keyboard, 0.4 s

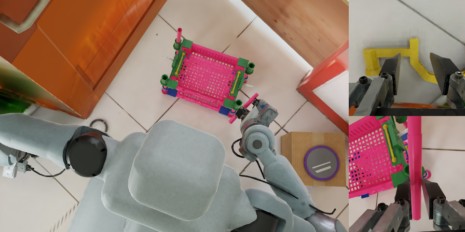R 245 1503 264, 1 88 47, 81 27 -52, 15. L -550 1713 133, 1 100 9, -99 0 17, 37. Camera 1792, 0 99 16, 100 0 0

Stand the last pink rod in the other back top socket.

R> d3 r15 w47 i5 l5 x15
